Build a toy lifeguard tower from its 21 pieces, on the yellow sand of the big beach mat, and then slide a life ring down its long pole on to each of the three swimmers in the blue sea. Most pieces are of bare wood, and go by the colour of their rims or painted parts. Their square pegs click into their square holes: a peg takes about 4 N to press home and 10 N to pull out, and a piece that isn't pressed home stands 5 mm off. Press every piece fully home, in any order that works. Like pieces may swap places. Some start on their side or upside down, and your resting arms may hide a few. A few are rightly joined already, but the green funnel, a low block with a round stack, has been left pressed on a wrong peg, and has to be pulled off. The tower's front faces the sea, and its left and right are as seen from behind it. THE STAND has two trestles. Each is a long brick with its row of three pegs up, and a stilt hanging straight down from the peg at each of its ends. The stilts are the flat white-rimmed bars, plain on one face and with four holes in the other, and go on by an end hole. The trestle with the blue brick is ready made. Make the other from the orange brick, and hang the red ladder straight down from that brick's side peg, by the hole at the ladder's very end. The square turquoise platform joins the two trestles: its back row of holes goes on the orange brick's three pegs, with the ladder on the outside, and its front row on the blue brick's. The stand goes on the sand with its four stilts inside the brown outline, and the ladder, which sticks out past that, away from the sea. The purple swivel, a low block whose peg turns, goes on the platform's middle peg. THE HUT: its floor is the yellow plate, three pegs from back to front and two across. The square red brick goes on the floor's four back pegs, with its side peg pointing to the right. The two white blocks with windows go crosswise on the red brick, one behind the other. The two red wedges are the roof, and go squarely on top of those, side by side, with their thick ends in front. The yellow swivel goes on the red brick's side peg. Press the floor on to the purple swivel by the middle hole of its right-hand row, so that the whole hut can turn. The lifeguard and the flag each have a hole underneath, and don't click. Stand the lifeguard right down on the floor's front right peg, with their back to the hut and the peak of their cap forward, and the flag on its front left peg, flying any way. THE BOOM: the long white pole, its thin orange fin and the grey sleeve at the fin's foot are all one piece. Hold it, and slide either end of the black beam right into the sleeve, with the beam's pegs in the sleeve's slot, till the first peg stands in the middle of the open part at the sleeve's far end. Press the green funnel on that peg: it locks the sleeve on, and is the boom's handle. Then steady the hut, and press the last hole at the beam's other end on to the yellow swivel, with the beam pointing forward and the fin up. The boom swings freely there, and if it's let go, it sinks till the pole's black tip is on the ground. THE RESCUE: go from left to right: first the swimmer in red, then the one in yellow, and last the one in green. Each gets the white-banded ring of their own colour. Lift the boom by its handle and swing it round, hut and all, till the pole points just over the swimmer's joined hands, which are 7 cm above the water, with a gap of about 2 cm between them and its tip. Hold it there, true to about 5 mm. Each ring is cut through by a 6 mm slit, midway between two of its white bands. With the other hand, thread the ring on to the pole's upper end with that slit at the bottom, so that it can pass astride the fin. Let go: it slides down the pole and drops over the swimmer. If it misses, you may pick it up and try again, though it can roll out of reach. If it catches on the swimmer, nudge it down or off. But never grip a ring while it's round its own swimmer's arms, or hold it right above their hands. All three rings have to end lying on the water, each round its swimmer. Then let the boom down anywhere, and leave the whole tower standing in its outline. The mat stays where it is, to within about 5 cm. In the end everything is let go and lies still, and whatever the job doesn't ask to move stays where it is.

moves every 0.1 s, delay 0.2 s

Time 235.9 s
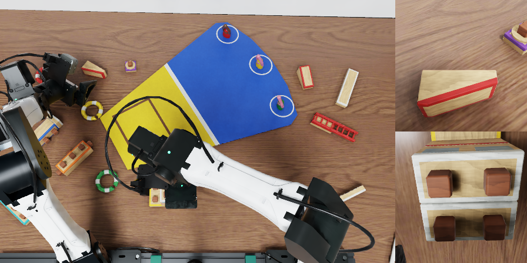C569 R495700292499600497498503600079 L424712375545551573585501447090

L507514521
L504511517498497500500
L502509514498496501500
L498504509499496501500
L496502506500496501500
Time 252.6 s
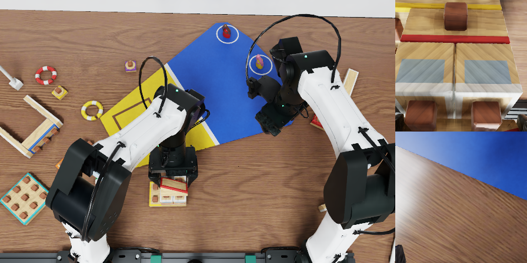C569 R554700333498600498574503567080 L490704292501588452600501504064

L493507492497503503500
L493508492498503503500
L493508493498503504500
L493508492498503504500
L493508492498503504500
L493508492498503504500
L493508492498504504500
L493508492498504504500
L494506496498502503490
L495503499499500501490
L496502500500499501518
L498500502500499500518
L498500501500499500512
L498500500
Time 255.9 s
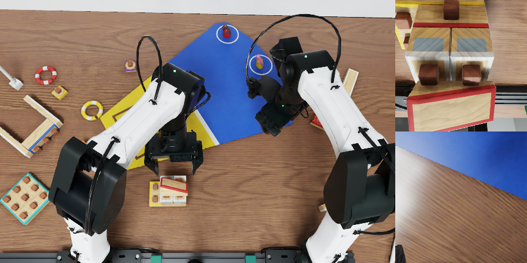C569 R554700333498600498574503567080 L491695298503588452600499504080

hold
L500489497505501501511
L501478494509502500511
L499476490511502501506
L498475488512502501500
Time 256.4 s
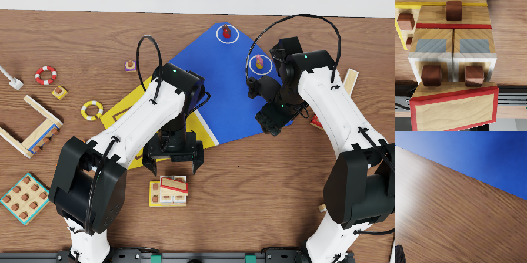C569 R554700333498600498574503567080 L491694298501588453600500503088

L498485491509501501500
L498497494505499502500
L498502494502499502500
L499501494
L500500495
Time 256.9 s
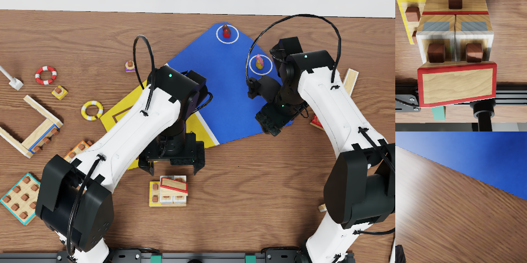C569 R554700333498600498574503567080 L490689296501592461600500502091

L500500495
L500500495
L500499494
L500499494
L500499494
L500499495
L500499495
L500498496
L500498496
L501498496
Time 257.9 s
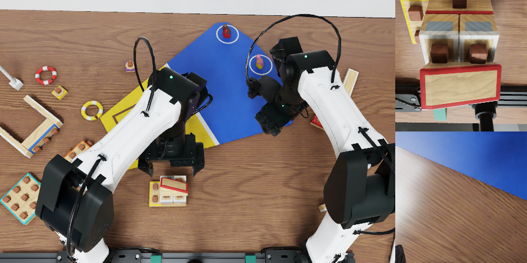C569 R554700333498600498574503567080 L490690296500592461600501502091

L501498497
L501497497
L500497497
L500497497
L500497497
L500497497
L500497497
L500498498
L501499498
hold
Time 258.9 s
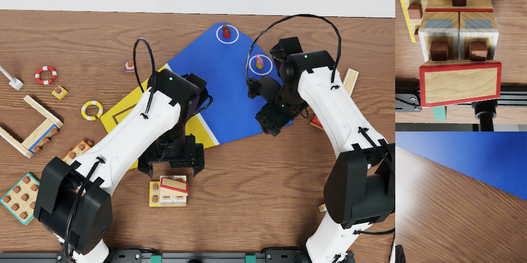C569 R554700333498600498574503567080 L490689295500592462600500502091

hold
L500504498
L501508497
L501515494
L501520492
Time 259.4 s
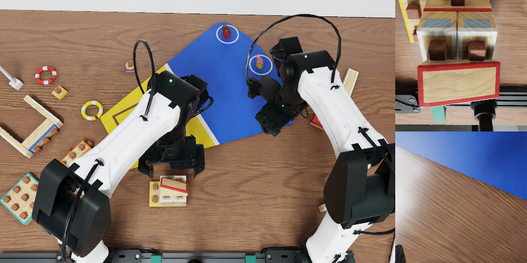C569 R554700333498600498574503567080 L490690295501593463600500502091

L501522490
L501522489
L500518490
L500514491
L500508495
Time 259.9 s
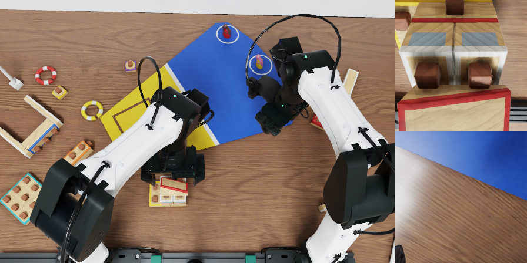C569 R554700333498600498574503567080 L490699292500593463600501501091

L501504497
L501502498
L501501498
hold
hold
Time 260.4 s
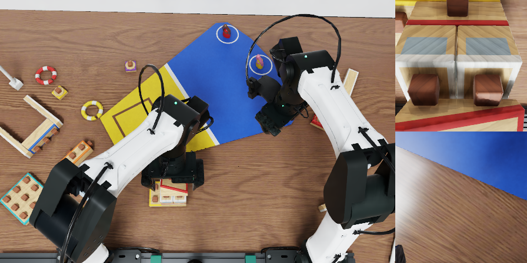C569 R554700333498600498574503567080 L490702290499593463600501502091

hold
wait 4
L501499500500500499460
L501499500500500499460
L501499500500500499460
L500500500500500500460
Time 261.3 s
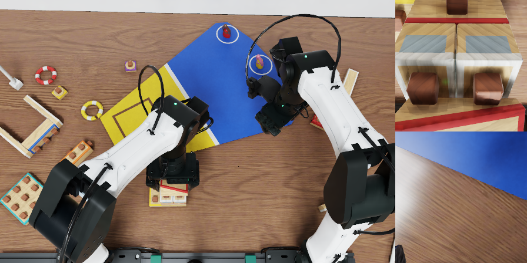C569 R554700333498600498574503567080 L490702290500593463600501502067

L500500500500500500460
L500500500500500500460
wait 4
L501492502501500499490
L502485504
L502474505504500499490
L503466506506500499490
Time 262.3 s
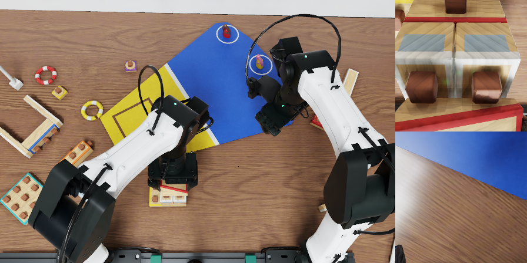C569 R554700333498600498574503567080 L490702290500593463600501502063

L500471507517501499490
L497481509526502500490
L493490512537501499490
L489496513543498500490
L487498514541494500490
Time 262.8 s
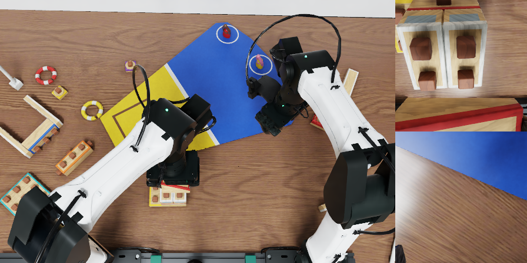C569 R554700333498600498574503567080 L492692291506598481600494499063

L486497516538490500490
L486511515523490505490
L487524512510491511490
L489527509502494512490
L491522506499496511490
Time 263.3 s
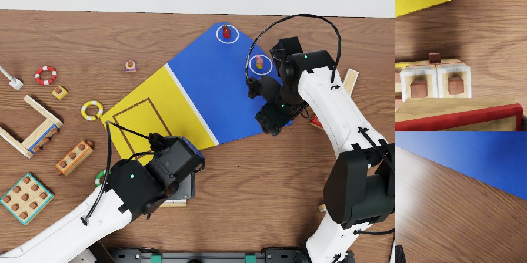C569 R554700333498600498574503567080 L492692295516594529599484498063

L493513505499497508490
L495508505500498506490
L496506505501499505490
L496505505501499505490
L496505504501499505490
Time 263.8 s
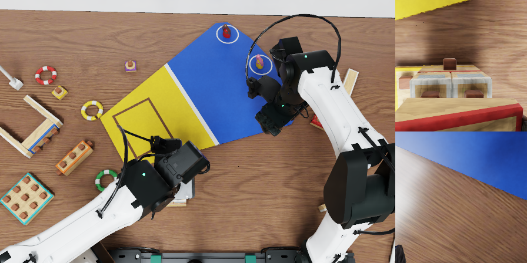C569 R554700333498600498574503567080 L490697296509595529600490502063

L496505504500499505490
L496505504500499505490
L496505504500499505490
L496505504500499504490
L496504504500499504490
L496504504500499504490
L496504504500499504490
L496504504500499504490
L496504504500499504490
L496504504501499504490
L498502503501500503490
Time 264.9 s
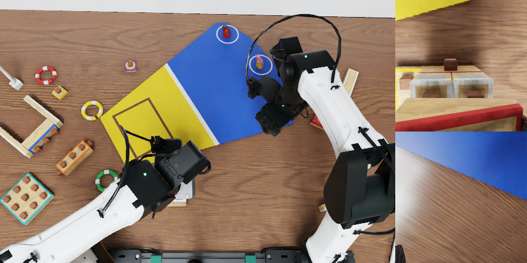C569 R554700333498600498574503567080 L490698296507595529600492502063

L498500503
L499500502
hold
hold
hold
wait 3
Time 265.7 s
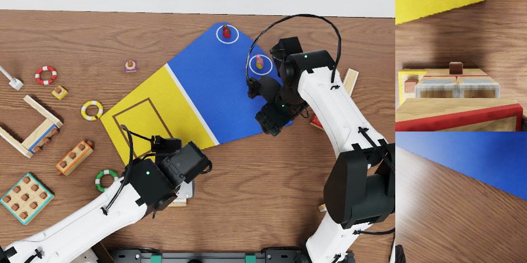C569 R554700333498600498574503567080 L489699297505595530600494502063

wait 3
L501501501500500500490
L501504501499500501490
L501503501
hold
L502499501
L502499501
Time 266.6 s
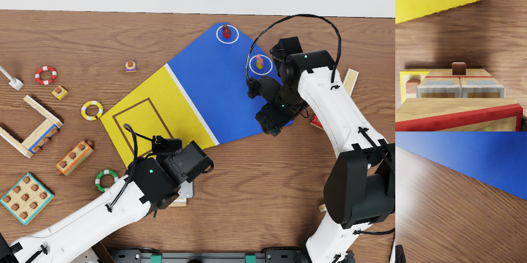C569 R554700333498600498574503567080 L489700297503596529600496502063

L501499501
L501499501
L501499501
L502499501
L501499501
L501499501
L501499501
L501499501
L501499501
L501499501
L502499501
L502499501
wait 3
L501500501500501500490
L501501501499501501490
hold
hold
L502499501
L502498501
hold
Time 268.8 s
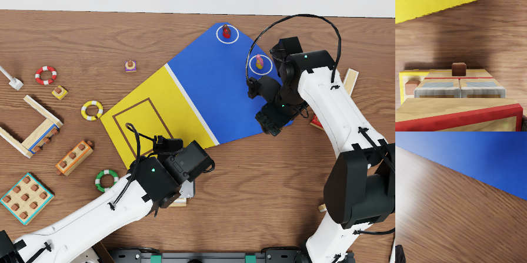C569 R554700333498600498574503567080 L489701297502596528600497502063

hold
hold
L500503499499500501508
L499508499497500503500
L498511498496500504500
L498511498496500504500
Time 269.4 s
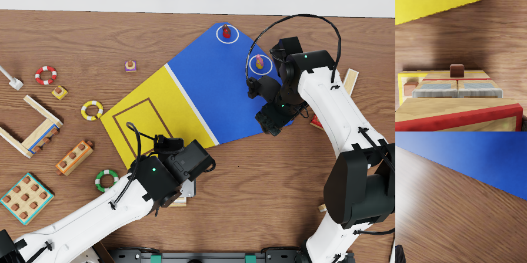C569 R554700333498600498574503567080 L490701297502596528600498501063

L496514494495500503500
L495518490493500504500
L492524485490500505500
L490530481488500506500
L490527481489500505500
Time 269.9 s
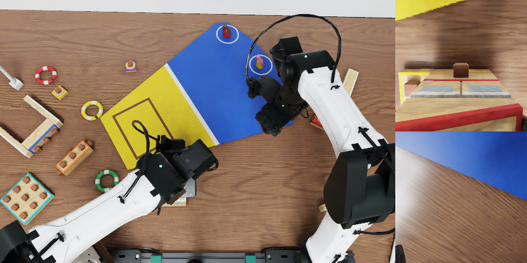C569 R554700333498600498574503567080 L489704297498597525600502501063

L490524481490500505500
L490524481490500505500
L490524482490500504500
L492517487493499503500
L495511492496499501500
L495511491496499501500
L495512491496500501500
L495512490495500501500
L495512490495500501500
L496512490495500501500
L496512490495500501500
L496512490495500501500
L496512490495500501500
R503496511502502501480 L496509492496500501490
R506491522504505502480 L496505494497500501490
R516488543507512504489 L497503496498500501518
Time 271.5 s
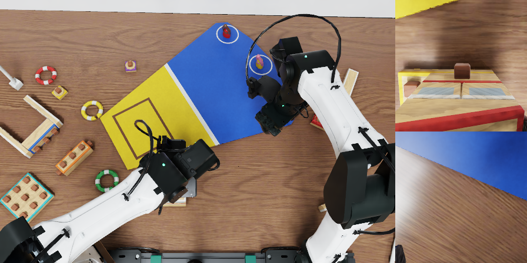C569 R554700334498600498574503567075 L489705297497597524600503501063

R525488557508518505500 L498501498499500501518
R537490563509523506500 L498501498499500501512
R543492564509524507500 L498501498
R548499560510524507500 L499496497
R549507558511523507500 L499492495
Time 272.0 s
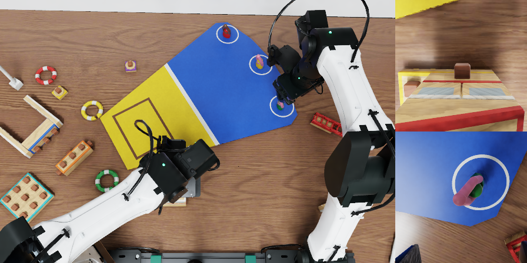C569 R565695354495599512585498552061 L489705297497597524600503501080

R543525545508520507500 L501482495
R536539533504517506500 L501474493
R520540519500511505500 L504472494502500498500
R508534512499507504500 L504474496503499496500
R500521507500503503500 L503482498503498496500
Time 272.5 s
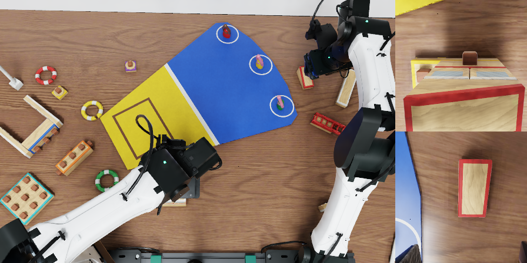C569 R585702374495596526596498526061 L488700295494598521600507500080

R498513503500502502500 L502488499503498497500
R498511498498502502500 L501493498502499498500
R497512496497502502500 L500494498
R498511496497501502500 L499495498
R498511496497501502500 L499495498
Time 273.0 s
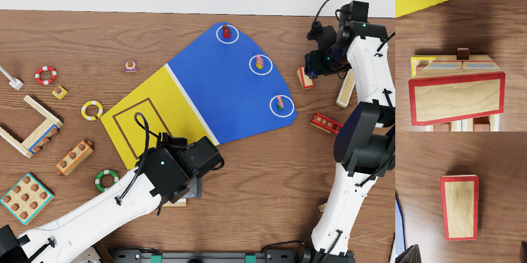C569 R587707377494596529597499523061 L489696295496597523600504500080

R498511496497501502500 L499495498
R498511496497501501500 L499495498
R498511496497501501500 L499495498
R498511496497501501500 L499496498
R498511496497501501500 L499498499
R498511496497501501500
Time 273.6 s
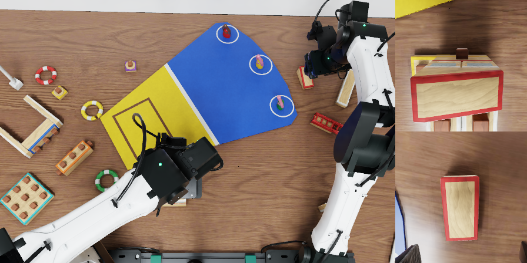C569 R587707377494596529597499523061 L489694294497597524600503500080

R498511496497501501500
R498508498
R498504499
hold
hold
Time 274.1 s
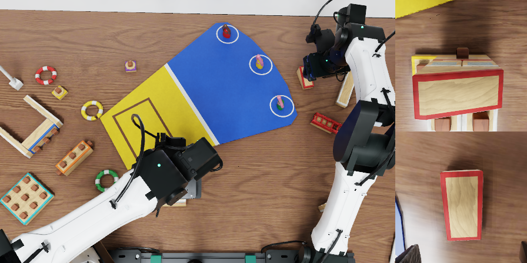C569 R587710376494596526598500522061 L489694294497597524600503501080

hold
R498503501
R497507503
R497516506
R497524507
R496528506
R495528505
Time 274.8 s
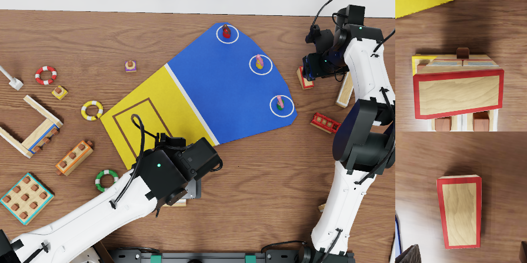C569 R587713378494596527598500521061 L489694294497597524600503501080

R495523505
R494518504
R494511503
R494507502
R494503502
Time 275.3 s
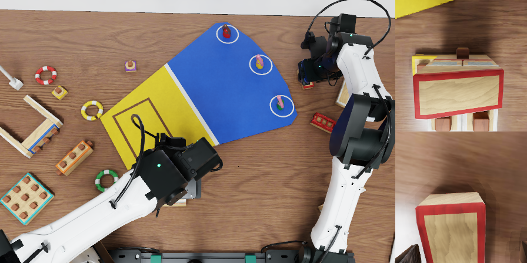C569 R587722380494596526598501520061 L489694294497597524600503501080

R495502501
R495502501
R495502501
R495502501
R495502501
R495502501
R496501501
R497501500
hold
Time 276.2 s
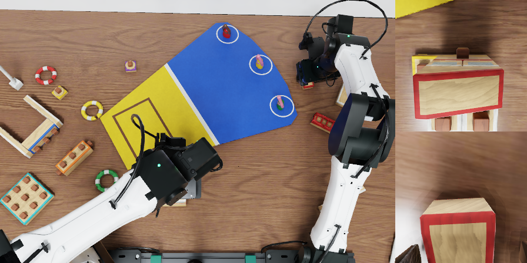C569 R586723380494596526598501521061 L489694294497597524600503501080

hold
R500500500500500500460
R500499500500500500460
R500499500500500500461
R500499500500499500470
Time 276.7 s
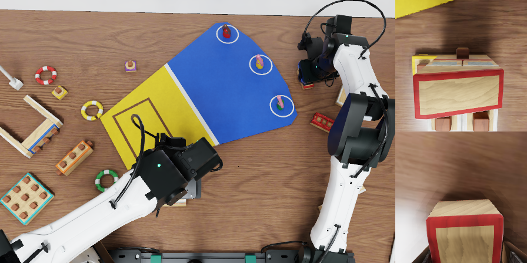C569 R586724380493596526598501521036 L489694294497597524600503501080

R500499500500500500470
R500499500500499500470
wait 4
R501482504503500500490
R501465507505500500490
R498452506505499500490
R496440509507499499490
R480432507509496499490
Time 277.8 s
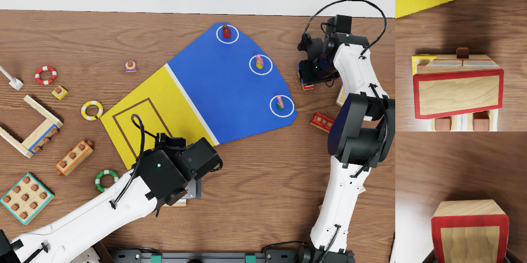C569 R585723379493597523598502521031 L489694294497597524600503501080

R464428503509494499490
R444427493508492500490
R434428486508491500490
R432430478508491500490
R435433471507491500490
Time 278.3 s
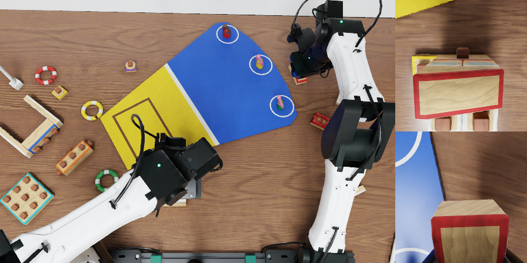C569 R572708376491597521595503530031 L489694294497597524600503501080

R442446466506492500490
R447457465505493500490
R456486469504495500490
R463511475505496500490
R474534477504498499490
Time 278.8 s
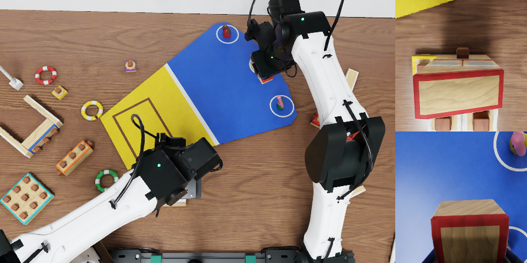C569 R542692365485596523589503546031 L489694294497597524600503501080

R483545476502499499490
R493543479500500498490
R500537485499501498490
R502524495
R503519500502502498490
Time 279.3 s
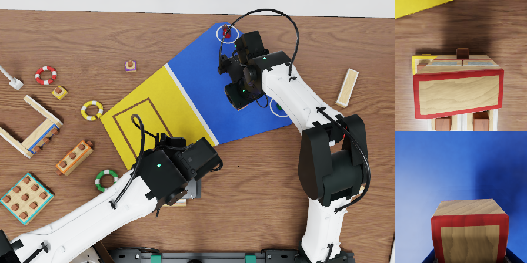C569 R530713356484596521585503552031 L489694294497597524600503501080

R503517500501502498490
R504517499
R504511500
R503505501
R503501502
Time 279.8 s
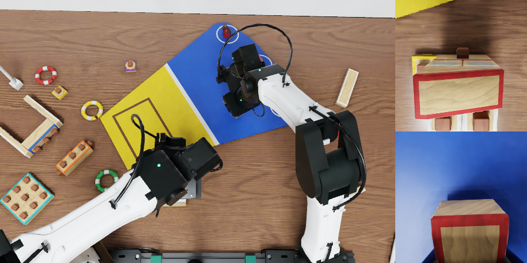C569 R530722354484596521585503552031 L489694294497597524600503501080

R503500502
R503501501
R503500501
R503500501
R503500501
R503500501
R503500501
R503500501
R503500501
R503500501
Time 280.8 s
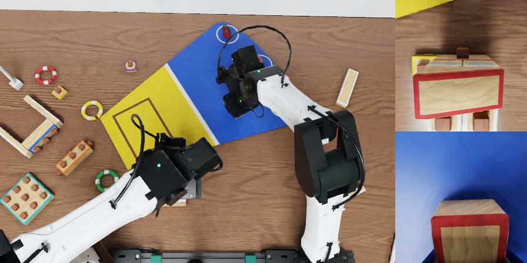C569 R530723355484596521586503551031 L489694294497597524600503501080

R503500500
R503500501501500499519
R503500501501500499519
R503500500501500499517
R502498501
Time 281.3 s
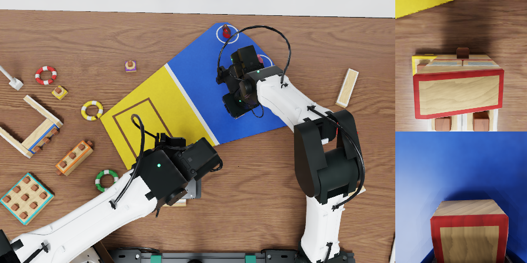C569 R531723355485596522586502551040 L489694294497597524600503501080

R501487501502500501500
R501477501503500501500
R504465502504500502500
R506452505506501503500
R501446505507494500500
R497445504507487497500
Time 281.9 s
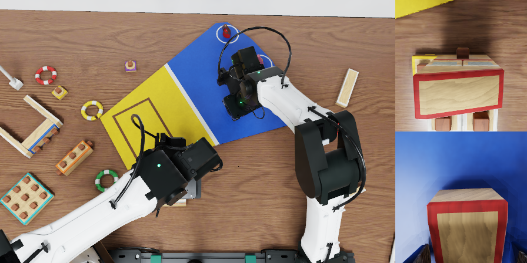C569 R532722353486597521586501551049 L489694294497597524600503501080

R494460508506473491500
R492473510505462486500
R489478510504451482540
R490485508502445479540
R492485507500442478522
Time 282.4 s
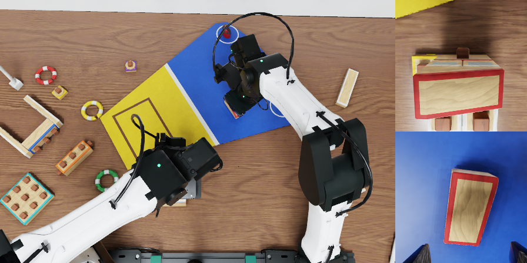C569 R532710352492598518572493569059 L489694294497597524600503501080

R493482508500441479500
R492480508499440480500
R493480507497439480500
R494484505495443481500
R495488506494446482500
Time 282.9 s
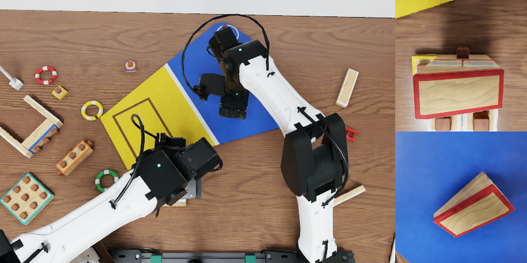C569 R529707352508599512509488599090 L489694294497597524600503501080

R500500505495459486500
R503510505496469490500
R505511503497481494500
R506511501497489496500
R504507500497494497500
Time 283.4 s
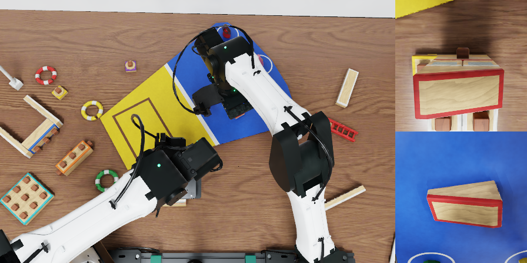C569 R528706354519597512456498590090 L489694294497597524600503501080

R503504501498496498500
R502502501499497499500
R502499501499497499500
R502499501
R502499500
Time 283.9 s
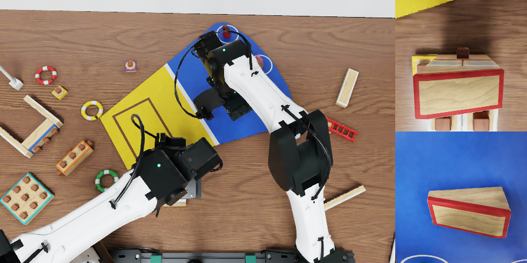C569 R529709354521597511451500587090 L489694294497597524600503501080

hold
hold
hold
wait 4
R501503502
R501507502
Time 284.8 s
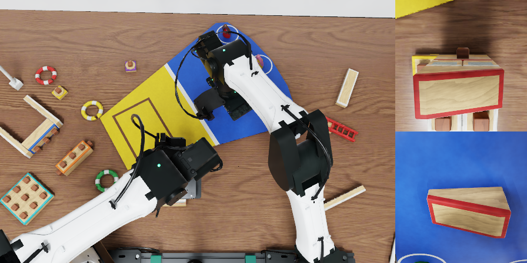C569 R529709354521597511449501586090 L489694294497597524600503501080

R503516502
R505524503
R508528501
R510529502
R510524502
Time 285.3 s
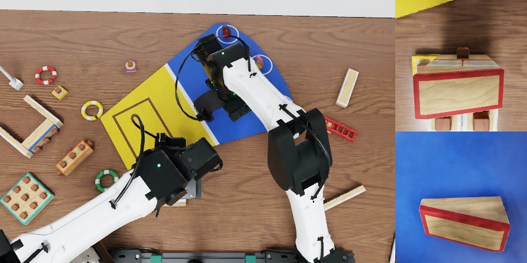C569 R529713355521597512448500585090 L489694294497597524600503501080

R509520502
R507513501
R506509501
R505505501
R505504501
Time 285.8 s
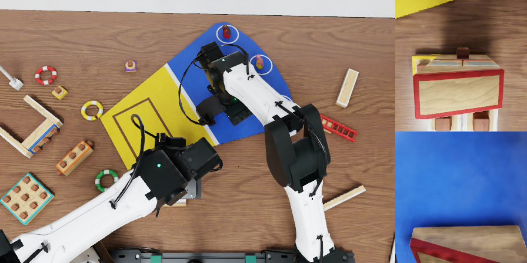C569 R530721355521597511448501585090 L489694294497597524600503501080

R505504501
R505504501
R505504501
R505504501
R504504500
R502502500
hold
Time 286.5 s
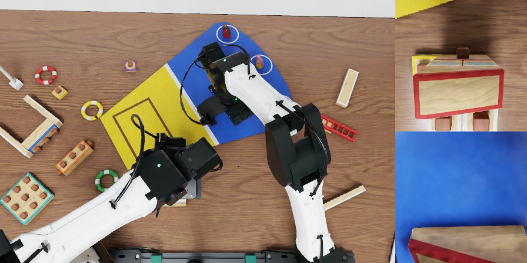C569 R531722356521597511449502586090 L489694294497597524600503501080

hold
hold
R500500500500501500460
R500500500500501500460
R500500500500501500460
R500500500500501500460
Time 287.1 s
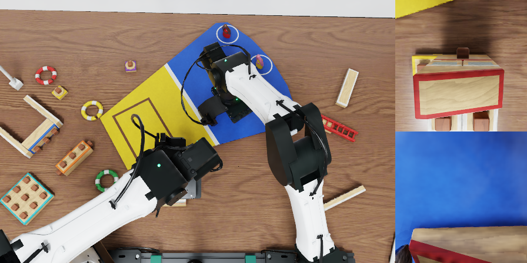C569 R532722356522597511449502586067 L489694294497597524600503501080

R499500500500501500460
R499500500500501500460
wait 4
R497484504503500501490 L491498507500494500500
R495468507505500502490 L481495515500489500500
R490456504506498503490 L461488527500478500500
R484446503507497503490 L447481535501470499500
